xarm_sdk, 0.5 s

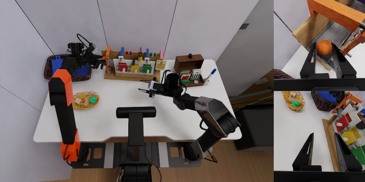R 308 -28 186, 38 89 -25, 87 -25 44, 41. L 522 198 159, 53 -69 -49, -82 -57 -8, 29. Camera -113 -1 855, 50 -1 -87, -1 -100 0
right.set_servo_cartesian([307.8, -28.4, 185.9, 119.7, -60.0, 130.6])
right.set_gripper_position(368)
left.set_servo_cartesian([521.8, 198.2, 159.2, -171.3, -60.1, -62.6])
left.set_gripper_position(261)

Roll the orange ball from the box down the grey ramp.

right.set_servo_cartesian([307.9, -28.3, 186.1, 119.6, -60.0, 130.7])
right.set_gripper_position(372)
left.set_servo_cartesian([530.7, 186.0, 143.3, -171.9, -59.9, -62.1])
left.set_gripper_position(0)
